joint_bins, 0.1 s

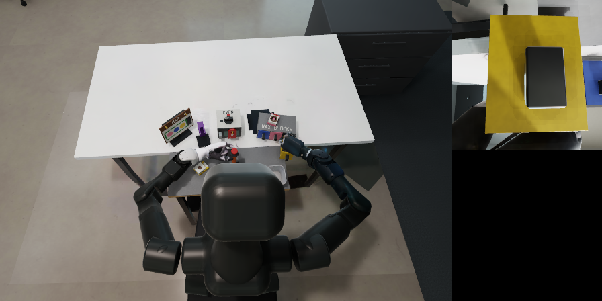R joints -39 -52 47 15 -102 -9 -26, 547 -277 60, 85 -9 -52, 12 99 1, 43, tips 1 88 169, 0 149 180, -12 94 122, -29 102 125, -46 106 121. L joints -46 27 -51 23 -46 -4 -29, 430 -11 126, -58 -82 -2, 82 -58 1, 22, tips -2 107 157, -2 155 162, 11 110 106, 31 106 108, 49 108 108. Camera -92 20 1174, 46 0 -89, -2 -100 -1

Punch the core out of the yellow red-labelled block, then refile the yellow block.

128 128 128 128 128 128 128 0 128 128 128 128 128 128 128 128 128 128 128 128 128 128 128 128 128 128 129 128 127 128 0 128 128 128 128 128 128 128 128 128 128 128 128 128 128 128
